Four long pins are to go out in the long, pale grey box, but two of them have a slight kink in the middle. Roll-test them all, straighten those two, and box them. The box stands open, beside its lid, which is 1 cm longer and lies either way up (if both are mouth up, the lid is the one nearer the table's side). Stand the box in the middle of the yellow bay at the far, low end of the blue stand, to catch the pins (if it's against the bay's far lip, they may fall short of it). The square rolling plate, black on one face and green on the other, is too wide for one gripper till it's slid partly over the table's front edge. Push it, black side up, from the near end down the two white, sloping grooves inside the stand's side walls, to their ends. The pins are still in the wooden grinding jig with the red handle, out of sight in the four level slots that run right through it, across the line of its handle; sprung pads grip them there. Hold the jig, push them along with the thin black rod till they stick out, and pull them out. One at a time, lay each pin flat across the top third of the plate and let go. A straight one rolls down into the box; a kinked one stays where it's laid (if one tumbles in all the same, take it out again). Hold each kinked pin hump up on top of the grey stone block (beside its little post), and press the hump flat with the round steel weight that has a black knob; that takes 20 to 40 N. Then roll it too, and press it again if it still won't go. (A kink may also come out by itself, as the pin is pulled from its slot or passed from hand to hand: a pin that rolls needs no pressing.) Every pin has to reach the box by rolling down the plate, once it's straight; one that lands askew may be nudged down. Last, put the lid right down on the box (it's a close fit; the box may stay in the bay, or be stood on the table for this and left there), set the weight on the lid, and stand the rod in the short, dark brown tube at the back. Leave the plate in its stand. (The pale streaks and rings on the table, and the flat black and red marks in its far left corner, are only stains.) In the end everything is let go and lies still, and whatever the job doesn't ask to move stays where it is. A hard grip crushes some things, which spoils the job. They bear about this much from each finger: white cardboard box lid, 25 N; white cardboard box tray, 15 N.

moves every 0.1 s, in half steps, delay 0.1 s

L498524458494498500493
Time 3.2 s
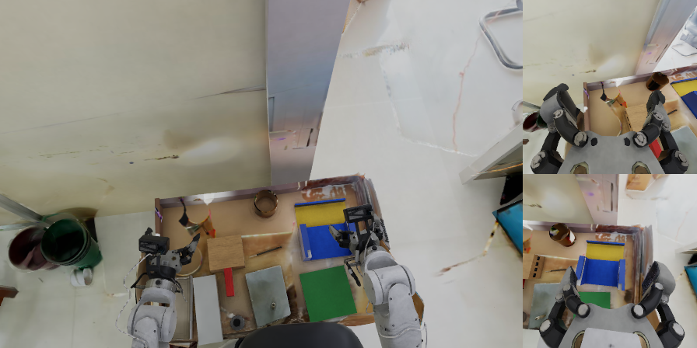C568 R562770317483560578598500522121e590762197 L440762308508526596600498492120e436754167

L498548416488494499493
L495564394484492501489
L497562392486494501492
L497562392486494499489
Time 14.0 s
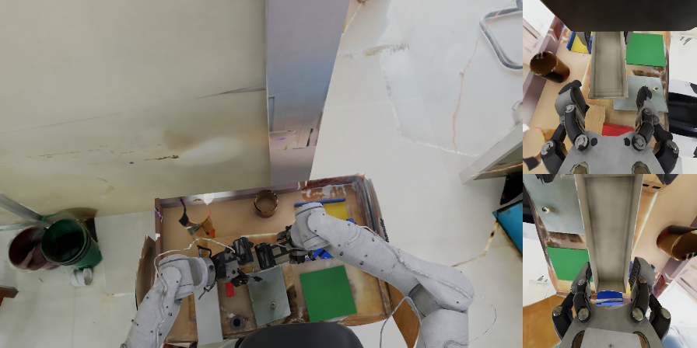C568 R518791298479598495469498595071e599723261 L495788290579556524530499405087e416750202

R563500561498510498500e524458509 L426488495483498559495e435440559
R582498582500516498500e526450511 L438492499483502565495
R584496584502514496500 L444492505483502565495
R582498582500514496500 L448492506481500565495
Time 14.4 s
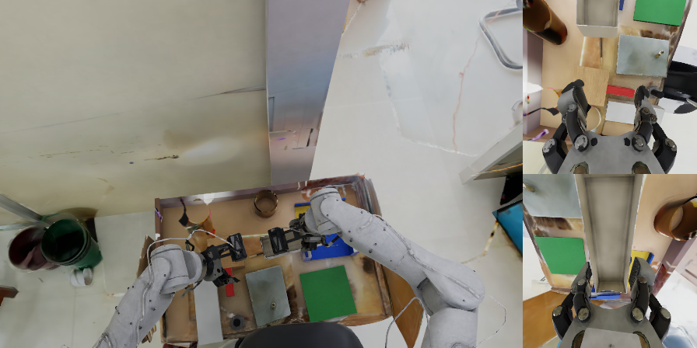C568 R530791309479598495475499597071e602718262 L478787288548586515532498405080e405739212

R579498580500514496500 L452492508481500563495e488406626
R576502582502514498500 L476494507490502536495e472406591
R575508577500512500500 L473496513501502518495e476436543
R581522578500508494500 L492496506502500504495
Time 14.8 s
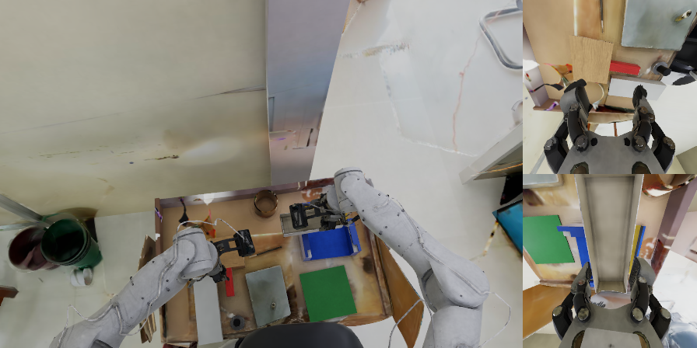C568 R544792324478598496484500599071e601712265 L471787288517598505533499405074e404728229

R590532586504506490500 L498496502500500502495
R571520563504504490500e427446531 L500496502500500500495
R548502536504500490500e461474512 L500498504500500500495e494482508
R521494515504500494500 L502498504500500500495e494482508
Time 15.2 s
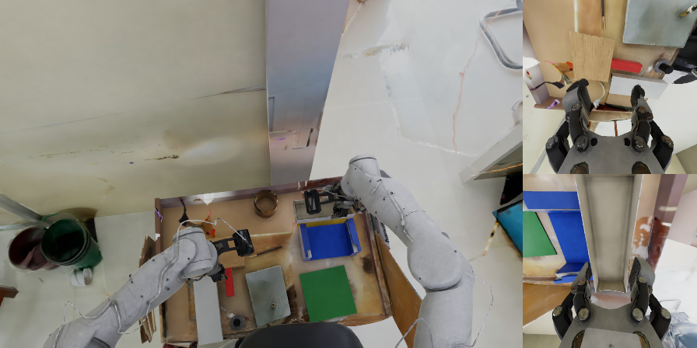C568 R555798335480598497487501599071e590698271 L470787288516599504532499405068e403725230

R502498502 L498496506502500502495
L500496502502498500495
L500496502502498500495
L500498502500500500495
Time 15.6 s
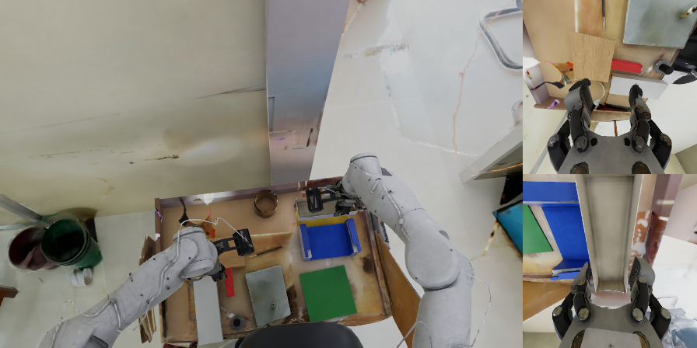C568 R556797336481598498487500599071e589696272 L470787288516599505533499406062e402724231

L500498502500500500495
L500498502500500500495
L500498502500500500495
L500498502500500500495
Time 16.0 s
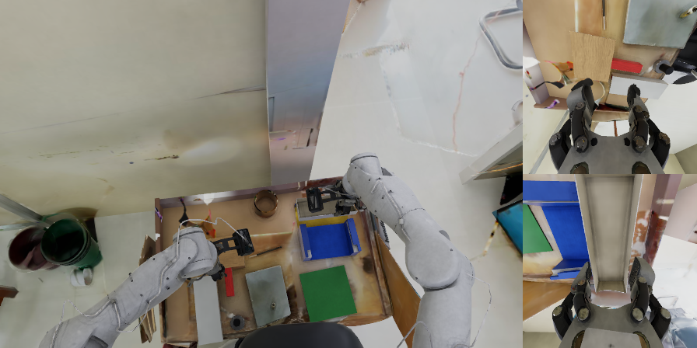C568 R556797336481598498487500599071e589696272 L470787288516599505533499406055e402724231

L500496502502502500495
L502496502502502500495
L502496500500500500495
L502498500500500500495
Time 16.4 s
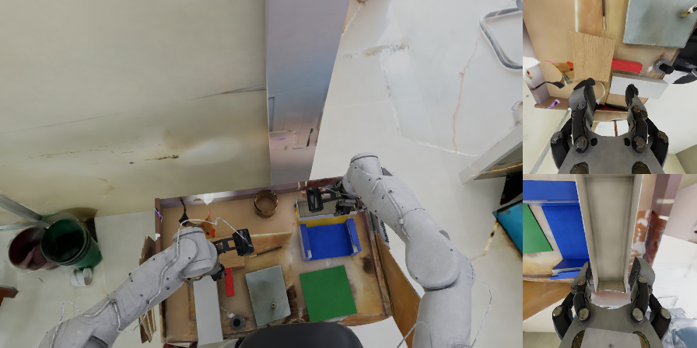C568 R556797336481598498487500599071e589696272 L470787288516599505533499406049e402724231

L500498502500500500495
L502498502500500500495
L502498502502500500495
L500496502502500500495
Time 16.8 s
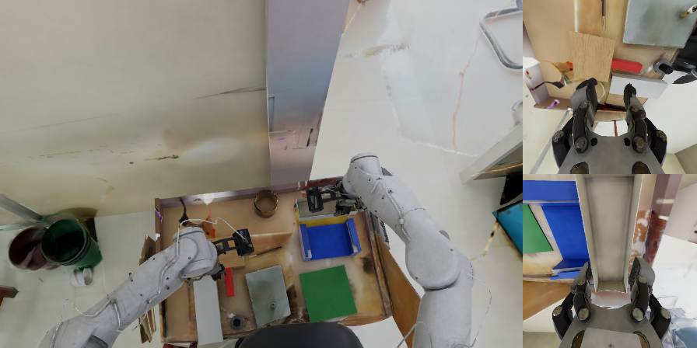C568 R556797336481598498487500599071e589696272 L470787288516599505533499406043e402724231

L502496500500500498495
L502498502500500500495
L500498502500500500495
L500498502500500500495
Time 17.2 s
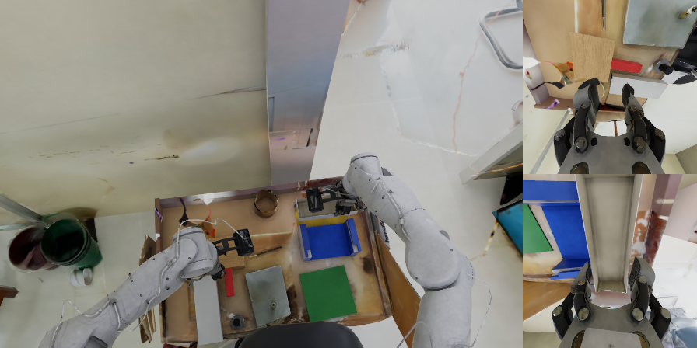C568 R556797336481598498487500599071e589696272 L470787288516599505533499406036e402724231

L500498502500500500495
hold
hold
hold
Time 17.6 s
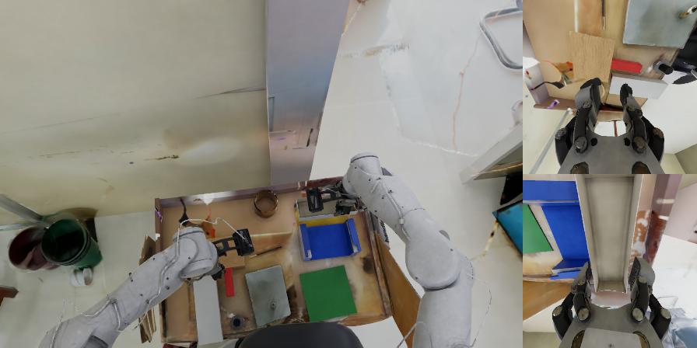C568 R556797336481598498487500599071e589697272 L470787288516599505533499406031e402724231

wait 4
R498520500500498504500
R494540500500498508500
R496550494498500506500
R494544494
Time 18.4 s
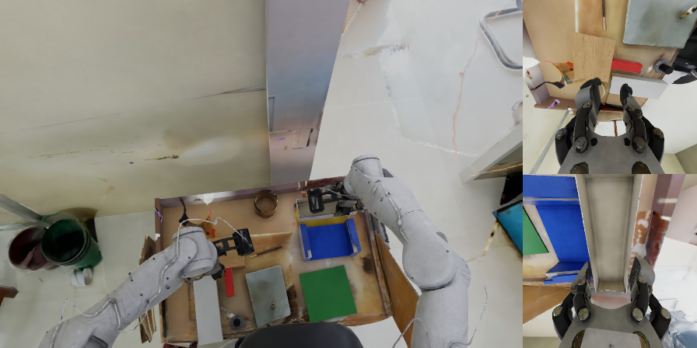C568 R556801337478598498487499599071e588700272 L470787288516599505533499406031e402723231

R496534496
R494528496
R496522498
R496518498e480508503
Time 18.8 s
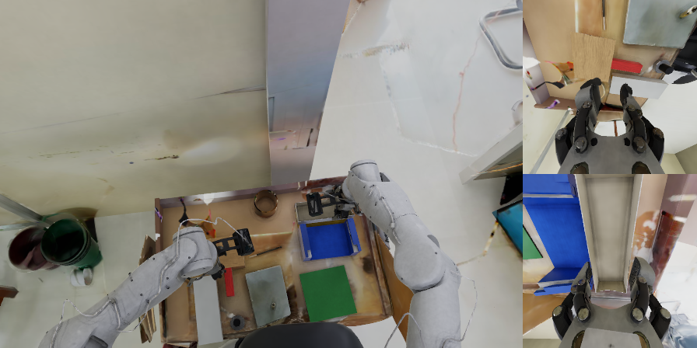C568 R556808336477597498487499599071e585705272 L470786288516599505533499406031e402723231

R498518500e480506503
R502516500
R502516500
R498520498
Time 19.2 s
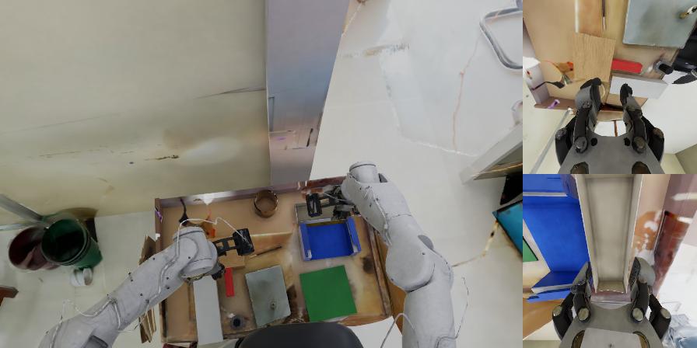C568 R556811336477597498487499599071e582707272 L470786288516599505533499406031e402723231

R498520498
R496520498
R498512498500500500517
R498506498500500500517
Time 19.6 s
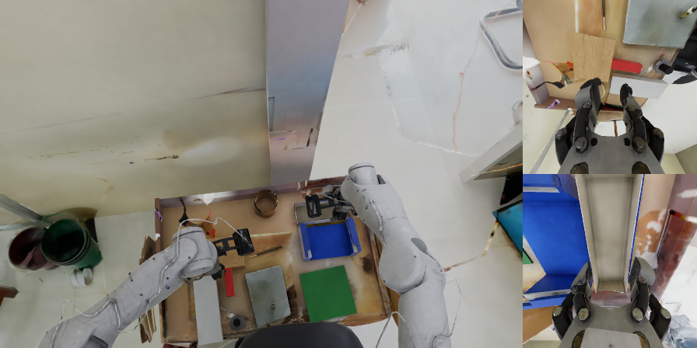C568 R556814337477597498487499599073e580711271 L470786288516599505533499406031e402723231

R498502498498500500511
hold
R496504498
R496504496
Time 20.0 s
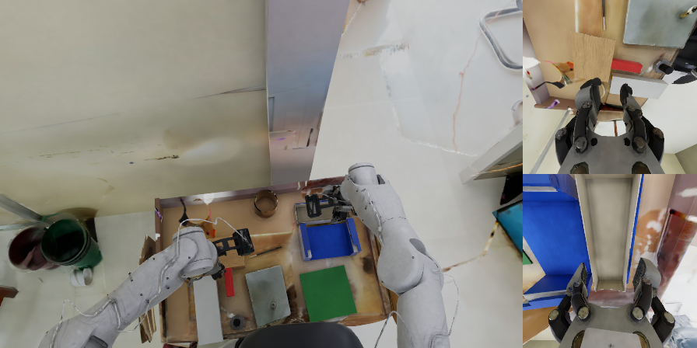C568 R556814337477597498487499599086e579712271 L470786288516599505533499406031e402723231

R498502496
R498502498
hold
hold
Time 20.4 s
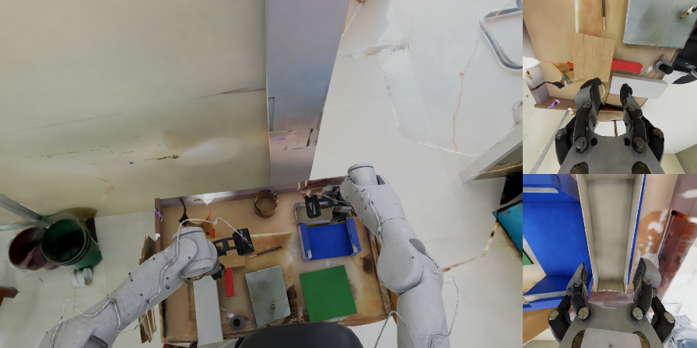C568 R556814337477597498487499599086e579712271 L470786288516599505533499406031e402723231

R496502496
R496502496
hold
hold
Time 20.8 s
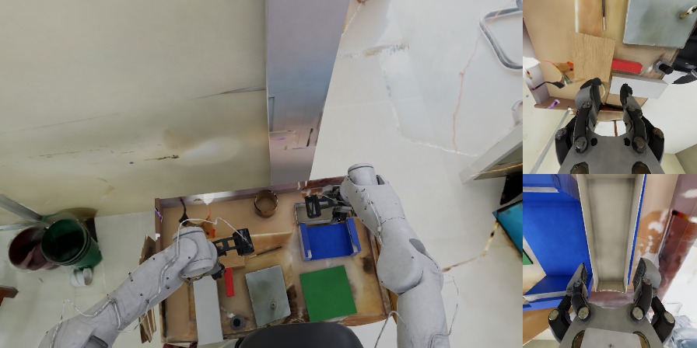C568 R556814336477597497487500599086e580711271 L470786288516599505533499406031e402723231

hold
R500454492
R501408484
R495404470500498498495
R488432449498494494495
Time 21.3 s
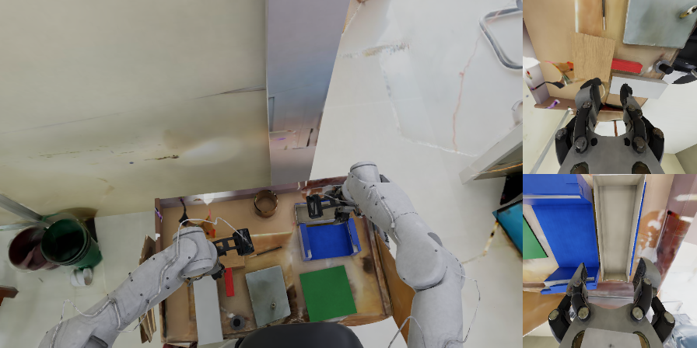C568 R556805333479598497487500599086e587700272 L470786288516599505533499406031e402723231

R484470409491492486495
R487490391489492481495
R483500381487490479495
R485500381489490479495
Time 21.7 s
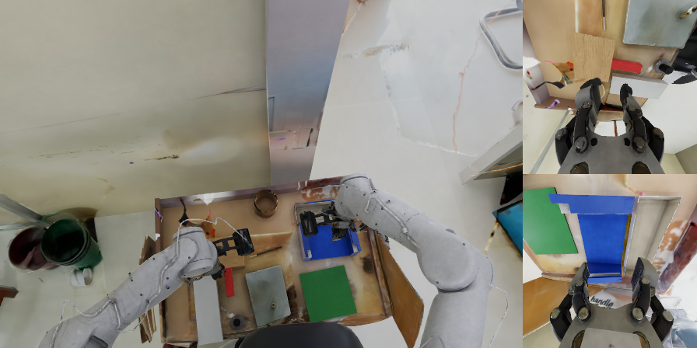C568 R553799315490599490483508598079e593686271 L470786288516599505533499406031e402723231

R487516387491490484495
R491534389491492486495
R498566408492494490495
R502588422494496496495e504566504
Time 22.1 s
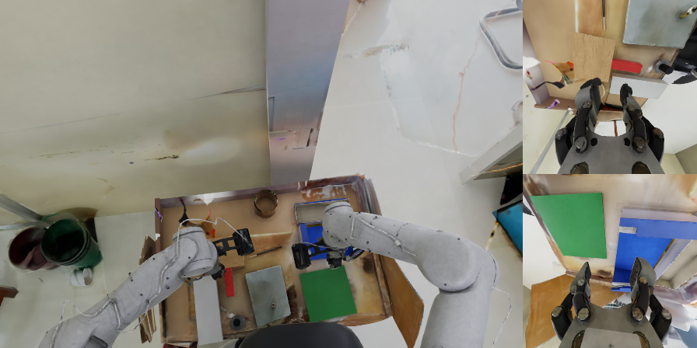C568 R551804294502599485480515597073e591683270 L470786288516599505533499406031e402723231

R506560454496500498495e512552501
R499522478496502500495
R496500502500500500495
R498500502502500500495
